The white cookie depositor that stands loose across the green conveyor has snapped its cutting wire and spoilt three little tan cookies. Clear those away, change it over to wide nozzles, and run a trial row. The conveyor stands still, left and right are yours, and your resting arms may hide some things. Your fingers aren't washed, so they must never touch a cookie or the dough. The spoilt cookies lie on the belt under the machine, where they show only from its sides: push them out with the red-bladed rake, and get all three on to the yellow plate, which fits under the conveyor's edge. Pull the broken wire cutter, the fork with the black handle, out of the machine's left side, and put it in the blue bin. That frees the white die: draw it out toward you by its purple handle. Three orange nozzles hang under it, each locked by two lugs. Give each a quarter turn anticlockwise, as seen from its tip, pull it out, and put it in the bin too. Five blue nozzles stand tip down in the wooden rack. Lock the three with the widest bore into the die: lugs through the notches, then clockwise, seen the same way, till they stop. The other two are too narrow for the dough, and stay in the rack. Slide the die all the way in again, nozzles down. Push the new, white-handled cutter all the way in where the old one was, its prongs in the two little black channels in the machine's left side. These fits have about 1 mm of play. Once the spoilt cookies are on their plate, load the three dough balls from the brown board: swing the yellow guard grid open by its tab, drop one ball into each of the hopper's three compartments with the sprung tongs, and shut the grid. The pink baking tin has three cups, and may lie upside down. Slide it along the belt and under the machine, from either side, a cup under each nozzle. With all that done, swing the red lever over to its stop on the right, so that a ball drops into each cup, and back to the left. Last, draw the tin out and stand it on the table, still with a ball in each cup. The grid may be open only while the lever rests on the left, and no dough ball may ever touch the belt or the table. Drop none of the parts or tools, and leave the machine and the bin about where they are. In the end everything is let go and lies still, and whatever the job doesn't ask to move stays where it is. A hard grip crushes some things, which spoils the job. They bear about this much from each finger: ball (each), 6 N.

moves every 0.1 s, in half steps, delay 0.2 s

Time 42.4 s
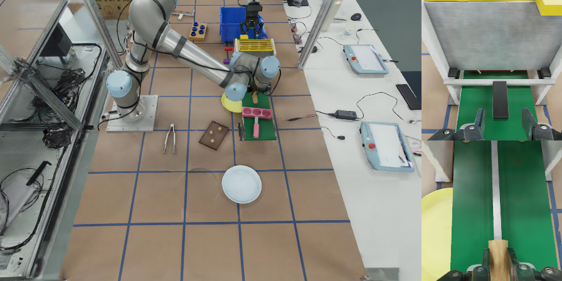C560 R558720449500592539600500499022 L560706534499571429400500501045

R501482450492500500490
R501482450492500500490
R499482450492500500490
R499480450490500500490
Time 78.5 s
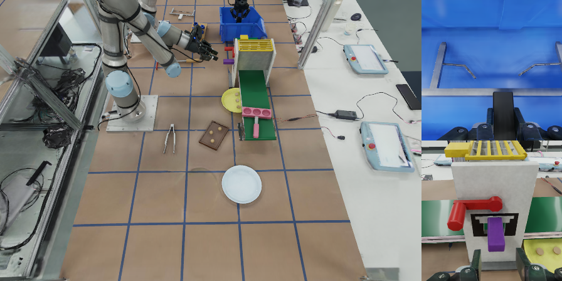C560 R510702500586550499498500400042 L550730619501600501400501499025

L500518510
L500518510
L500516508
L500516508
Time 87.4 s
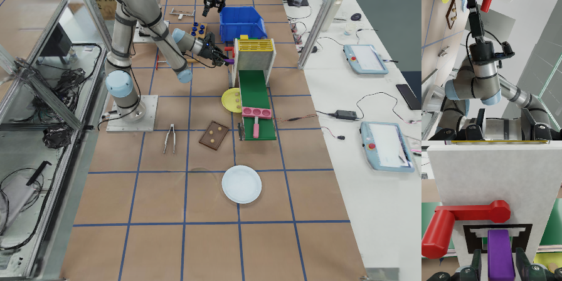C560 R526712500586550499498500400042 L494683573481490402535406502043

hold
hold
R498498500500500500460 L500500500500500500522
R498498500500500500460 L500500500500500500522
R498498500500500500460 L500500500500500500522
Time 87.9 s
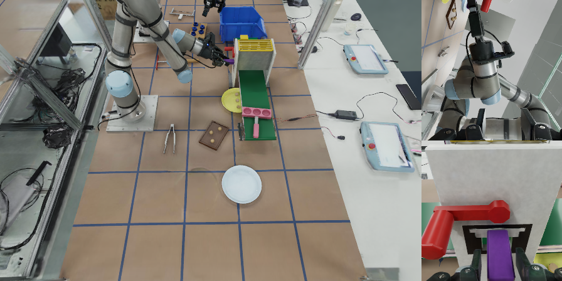C560 R526712500586550499498500400042 L494683573481490402535406502043

L500500500500500500522
R498500500500500500470 L500500500500500500514
R500500500500500500473
R488500502500500500473
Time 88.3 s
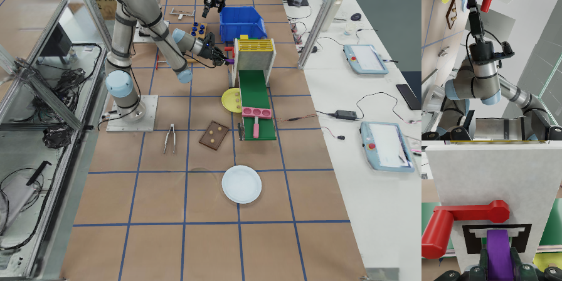C560 R526712500586550499498500400027 L494683573481490402535406502065

R478500502500500500473
R468500503
R460500501
R456500501
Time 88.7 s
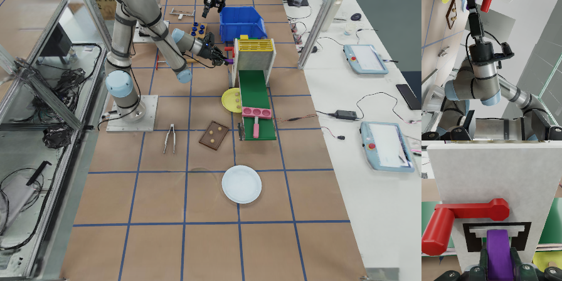C560 R525712500586550499498500400027 L494683573481490402535406502065

R454500501
R454500501
R454500501
R454500501
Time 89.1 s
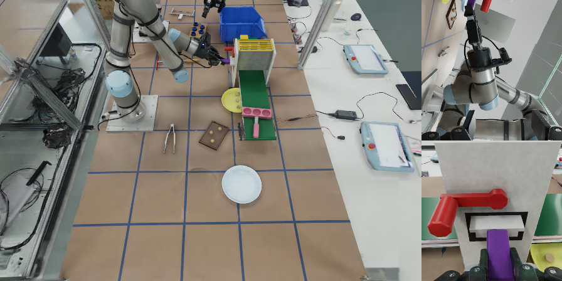C560 R520712500586551499498500400027 L494683573481490402535406502065

R454500501
R454500501
R454500501
R454500501
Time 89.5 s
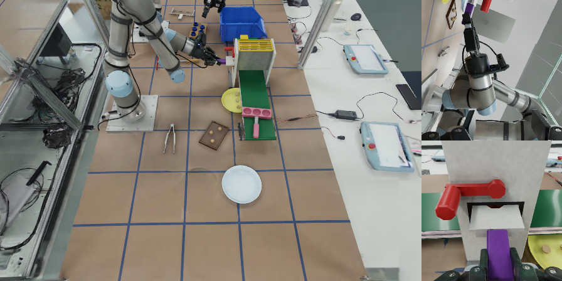C560 R514712500586551499498500400027 L494683573481490402535406502065

R454500501
R464498501
R466498501
R470498501
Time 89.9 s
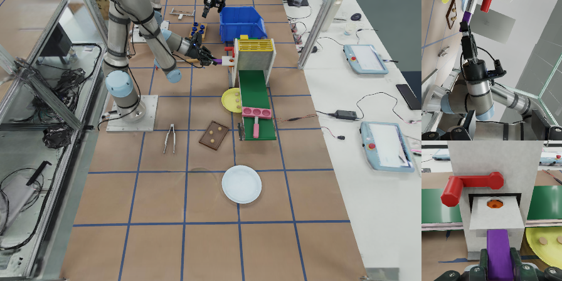C560 R509712500586551499498500400027 L494683573481490402535406502065

R472500500
R472500500
R474500500
R474500500
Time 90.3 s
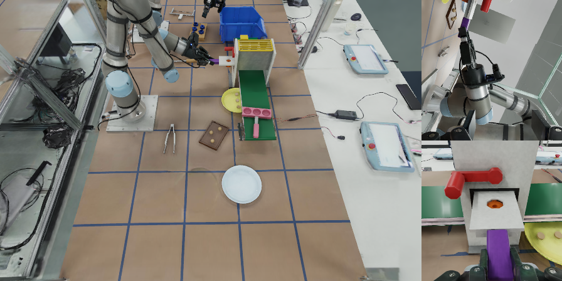C560 R505712500586551499498500400027 L494683573481490402535406502065

R476500500
R478500500
R480498500
R482498500
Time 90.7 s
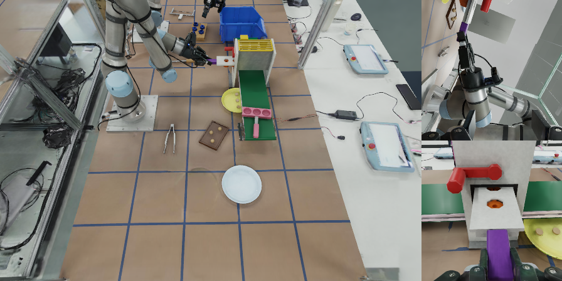C560 R501712500586551499498500400027 L494683573481490402535406502065

R484498500
R486500500
R488500500
R490500500
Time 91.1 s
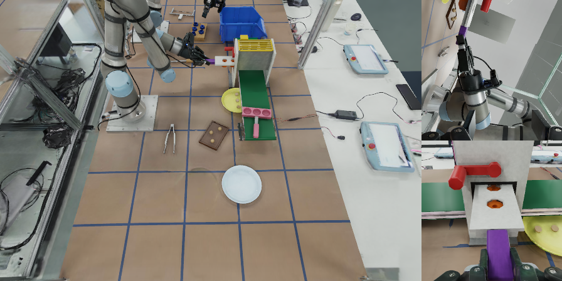C560 R499712500586551499498500400027 L494683573481490402535406502065

R490500500
R492500502
R492500502
R492500502
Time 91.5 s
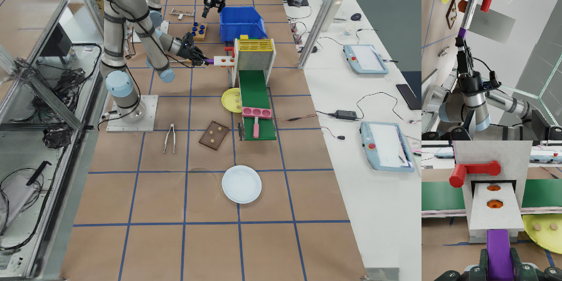C560 R498712500586550499498500400027 L494683573481490402535406502065

R492500500
R492500500
R492500500
R492500500
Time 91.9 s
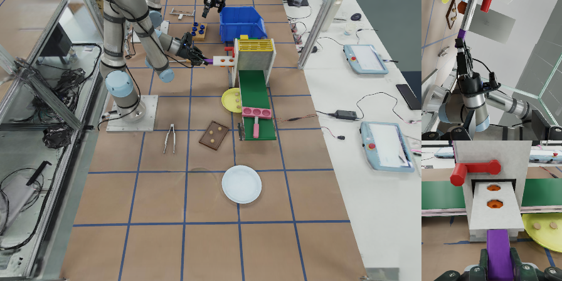C560 R497712500586550499498500400027 L494683573481490402535406502065

R492498500
R492498500
R492498500
R494500500
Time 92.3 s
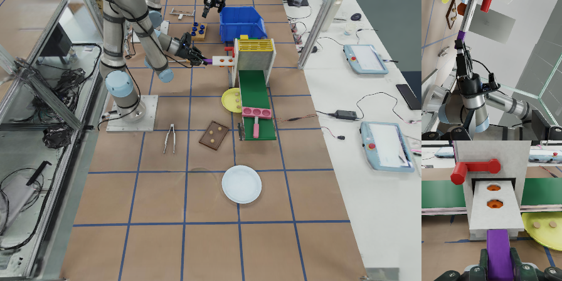C560 R496712500586550499498500400027 L494683573481490402535406502065

hold
hold
hold
hold
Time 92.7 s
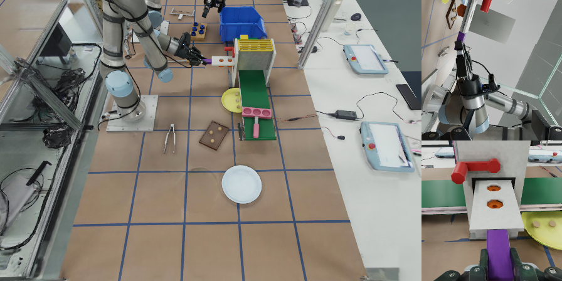C560 R495712500586550499498500400027 L494683573481490402535406502065

hold
R500500500500500500540
R500500500500500500540
R500500500500500500540
R500500500500500500540
R500500500500500500540
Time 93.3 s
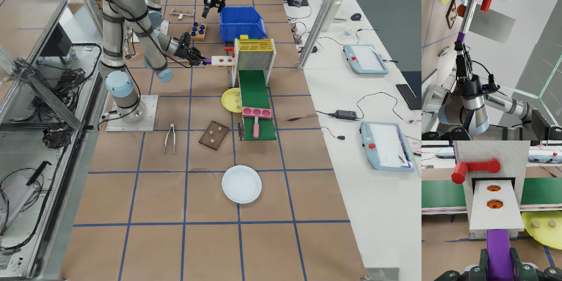C560 R495712500586550499498500400030 L494683573481490402535406502065

R500500500500500500538
R500500500500500500524
R500500500500500500519
R500500500500500500514
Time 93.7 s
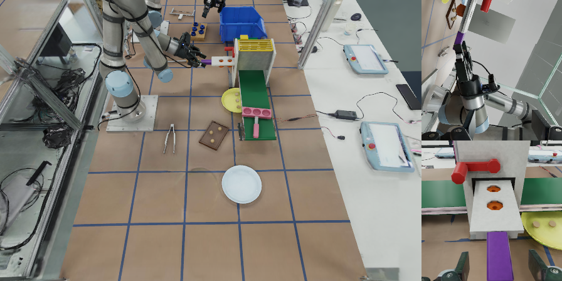C560 R495712500586550499498500400069 L494683573481490402535406502065

hold
hold
hold
R500494500
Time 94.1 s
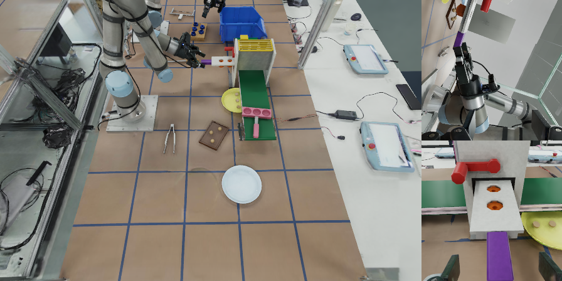C560 R495712500586550499498500400085 L494683573481490402535406502065

R498474500
R496446500500498502500
R488414498502496502500
R480388494502494504500
R468372489502492504500
R456370481504492504500
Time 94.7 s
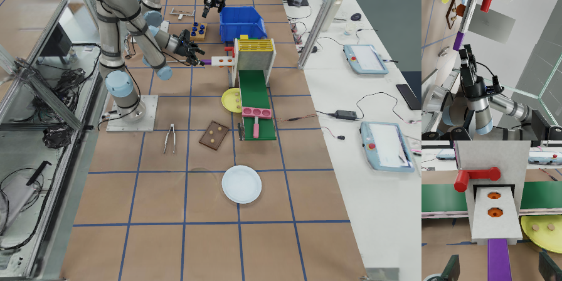C560 R494706500586551499499501400085 L494683573481490402535406502065

R448378477504492504500
R446396477502492504500
R454422479502494504500
R468450485
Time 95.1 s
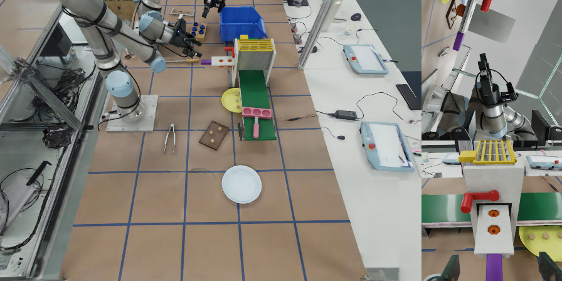C560 R490691499585552503502502400085 L494683573481490402535406502065

R480472490
R490486494
R494494498
R498498498
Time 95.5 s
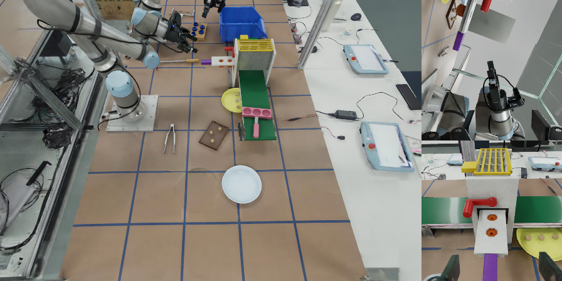C560 R485683497585553505504503400085 L494683573481490402535406502065

hold
R516510504498500506500
R560540515494502520500
R616582526493504542500
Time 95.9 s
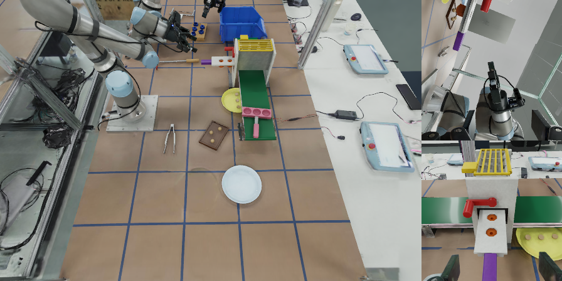C560 R485683497584553505504503400085 L494683573481490402535406502065

R669626531491506562500
R696660523493508578500
R658634513497508564500
R644636502499508562500
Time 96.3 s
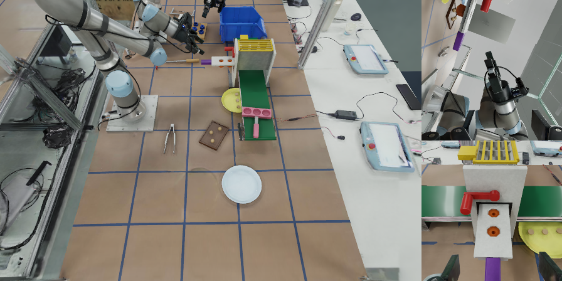C560 R493689499578562503503501400085 L494683573481490402535406502065

R608610494501508548500
R574580495501506534500
R546552495500504522500
R526528498500502512500
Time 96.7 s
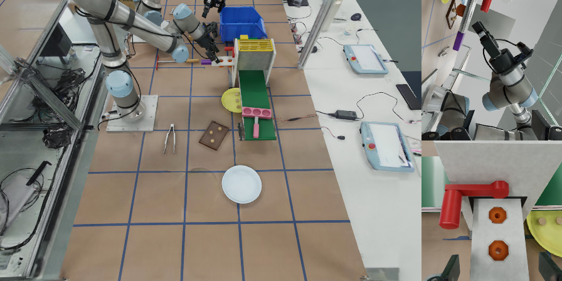C560 R514707500556583499500499400085 L494683573481490402535406502065

R514514500
R508506500
R504504500
hold
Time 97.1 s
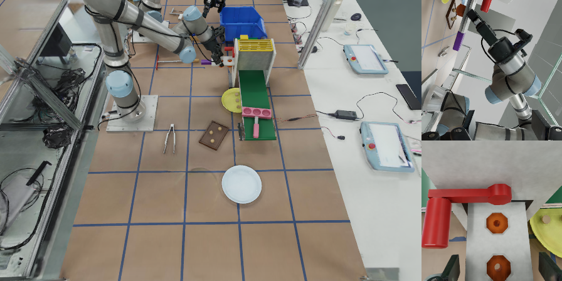C560 R518712500550587499499500400085 L494683573481490402535406502065

hold
hold
R500498500500500500460
R500498500500500500460
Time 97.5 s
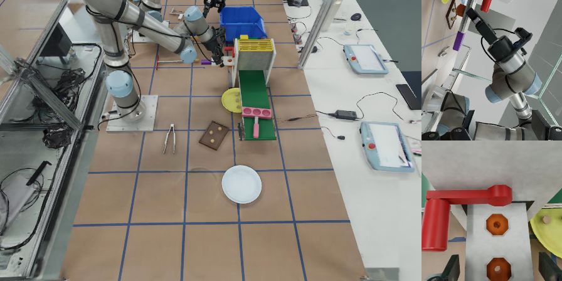C560 R519712500549587499498500400085 L494683573481490402535406502065

R500498500500500498460
hold
R500498500500500500460
R500498500500500500460
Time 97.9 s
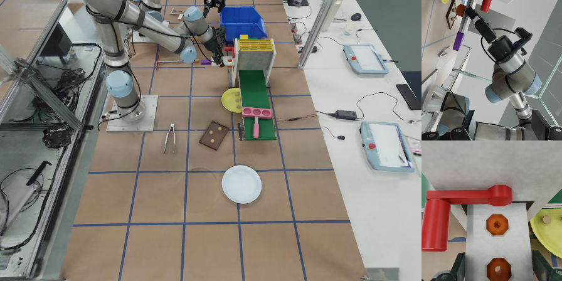C560 R519712500550587499498500400071 L494683573481490402535406502065

R488500500500500500460
R476500500500500500460
R466500501
R458500503
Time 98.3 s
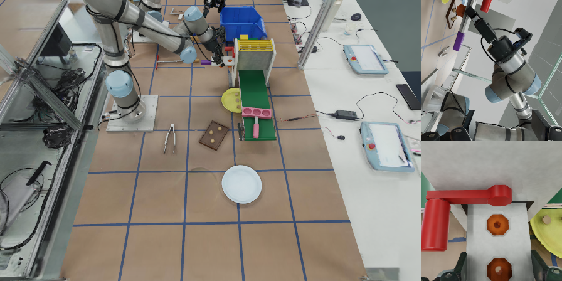C560 R519712500550587499498500400069 L494683573481490402535406502065

R456500503
R454500503
R452500501
R452500501
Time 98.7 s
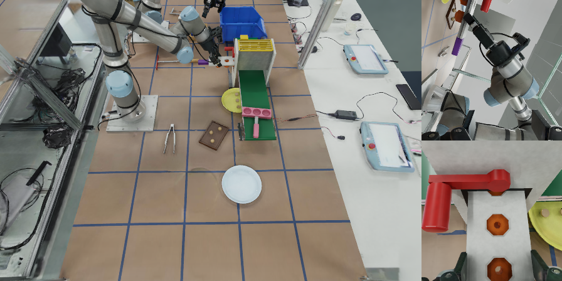C560 R514712500550587499498500400069 L494683573481490402535406502065

R452500501
R452500501
R452500503
R452500503
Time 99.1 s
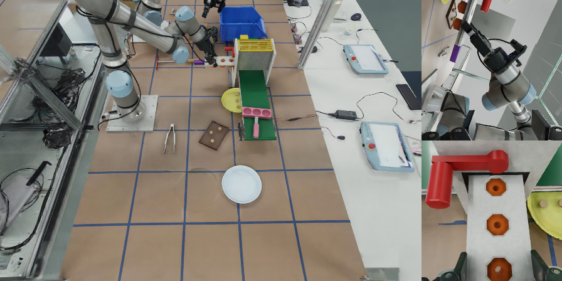C560 R509712500550587499498500400069 L494683573481490402535406502065

R452500503
R452500503
R452500501
R454500501
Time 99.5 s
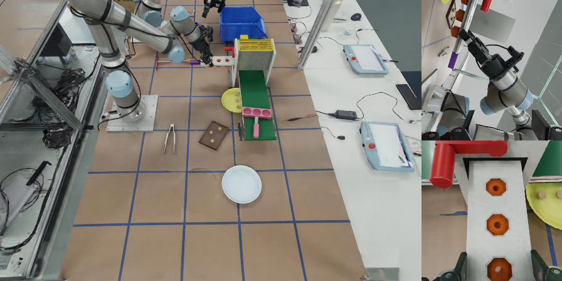C560 R503712500550587499498500400069 L494683573481490402535406502065

R462500501
R466500501
R468498501
R470498501
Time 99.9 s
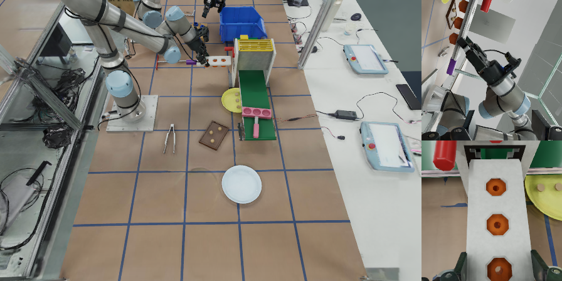C560 R498712500550587499498500400069 L494683573481490402535406502065

R470498501
R472496502
R474496502
R476496502
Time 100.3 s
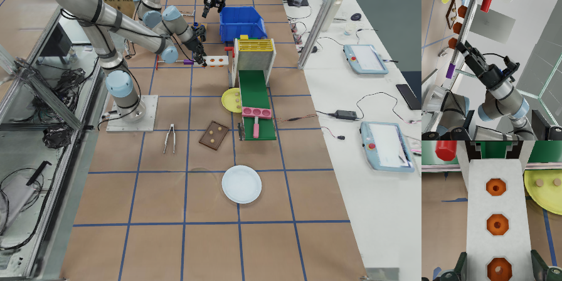C560 R494711500550587499498500400069 L494683573481490402535406502065

R474492500
R470488501
R468482501
R466476501
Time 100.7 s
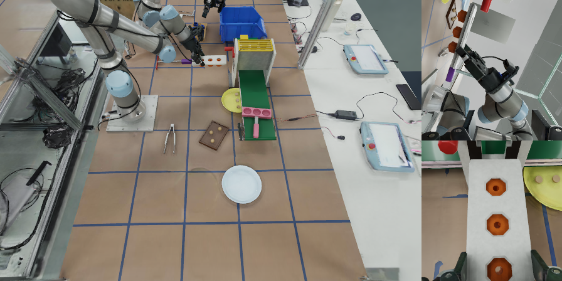C560 R491711500550587499498500400069 L494683573481490402535406502065

R474480500
R480486500
R488492500
R494498500
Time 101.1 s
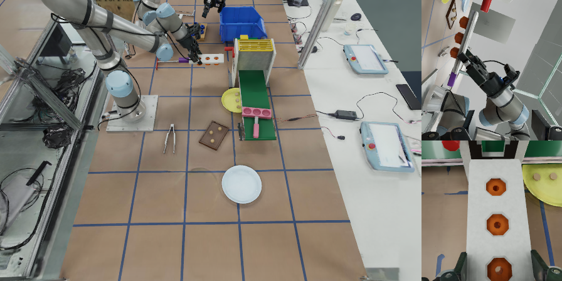C560 R488708500550587499498500400069 L494683573481490402535406502065

R496500500
hold
hold
hold
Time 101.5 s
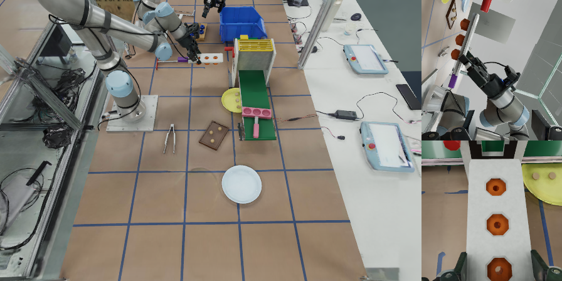C560 R487707500550587499498500400069 L494683573481490402535406502065

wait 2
R504496504504502498490
R512486514512512492490
R524470528526522482490
R537452541540536473490
R543438553553544467490
R545426557563548465490
R541422557567548465490
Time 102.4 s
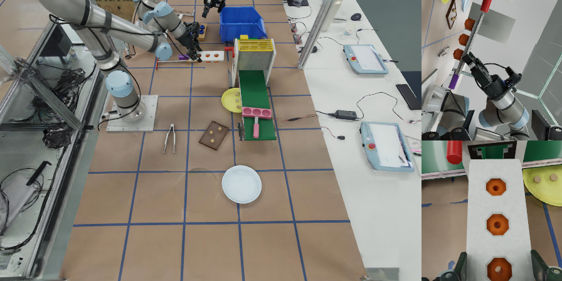C560 R489704503555583502491509401069 L494683573481490402535406502065

R535426551563542469490
R525440542552532477490
R516460528536522485490
R508476516522512492490
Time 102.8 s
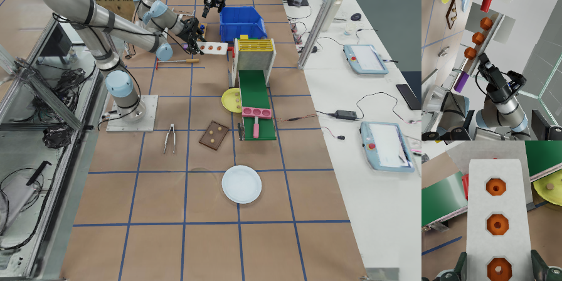C560 R494696510568573511475537410069 L494683573481490402535406502065

R504488508512506496490
R502494504506502498490
hold
hold
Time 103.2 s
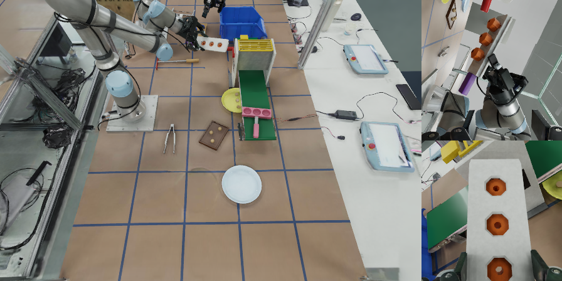C560 R495692512572568514471548417069 L494683573481490402535406502065

R502498508504502498490
R506496528516502498490
R509492560534504497490
R512484598556502495490
